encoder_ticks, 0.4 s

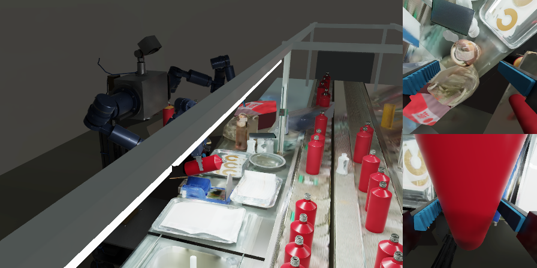R joints 145 -112 54 86 20 -128 -132, 410 -166 136, 18 10 -98, 11 -99 -8, 75. L joints -154 -54 139 -118 -65 118 -16, 429 425 272, 24 6 -97, -71 -67 -21, 92. Camera 950 -1677 881, -32 88 -34, 94 34 0
3692,776,2662,3031,2276,588,551,75,294,1437,3635,706,1303,3394,1862,92

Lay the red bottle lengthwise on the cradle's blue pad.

3736,790,2684,2927,2360,571,582,56,284,1424,3649,726,1316,3394,1994,92
